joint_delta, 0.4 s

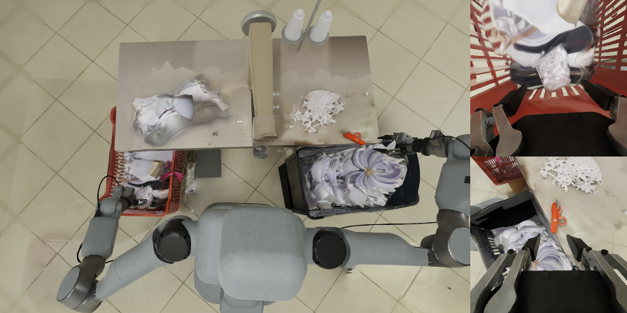R joints -150 -2 108 63 40 9 -85, 390 -541 75, 20 53 -82, 93 -35 0, 54. L joints 130 -36 -56 -92 -46 34 18, 80 574 -240, 10 0 -100, -2 -100 0, 100. Camera 122 51 1138, 16 1 -99, 6 -100 0

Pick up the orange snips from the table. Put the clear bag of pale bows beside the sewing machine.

R500500500500500500500501 L517513503504471490486501
